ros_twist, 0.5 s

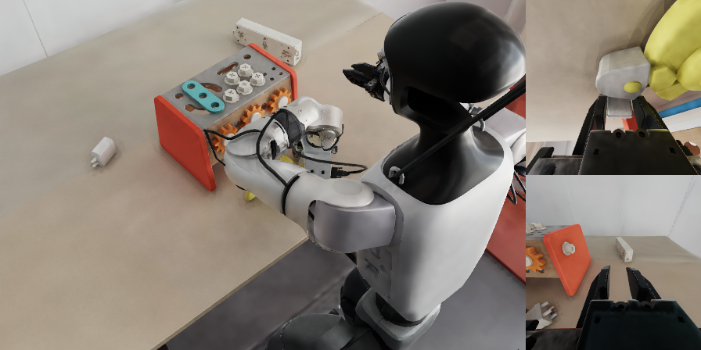R 348 -183 120, 97 21 -15, 21 -98 -1, 24. L 282 -23 19, 36 -10 -93, 56 82 13, 33. Camera -220 415 780, 52 -35 -78, -55 -83 0

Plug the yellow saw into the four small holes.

right_twist: {linear: {x: 0.000, y: 0.000, z: 0.000}, angular: {x: 0.00, y: 0.00, z: 0.00}}
right_gripper: {position: 0.023}
left_twist: {linear: {x: -0.003, y: -0.002, z: 0.098}, angular: {x: -0.11, y: 0.16, z: 0.19}}
left_gripper: {position: 0.018}
